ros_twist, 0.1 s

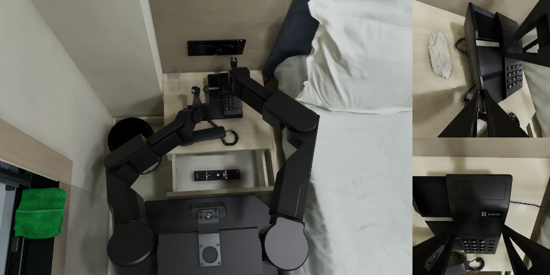R 611 -154 441, 14 1 -99, 1 -100 -1, 81. L 542 -52 415, 48 -54 -69, -22 -83 50, 10. Camera 50 38 1548, 31 -6 -95, -6 -100 4

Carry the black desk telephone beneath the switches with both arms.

right_twist: {linear: {x: 0.001, y: 0.000, z: -0.004}, angular: {x: 0.00, y: 0.00, z: 0.00}}
right_gripper: {position: 0.060}
left_twist: {linear: {x: 0.000, y: 0.000, z: 0.000}, angular: {x: 0.00, y: 0.00, z: 0.00}}
left_gripper: {position: 0.000}
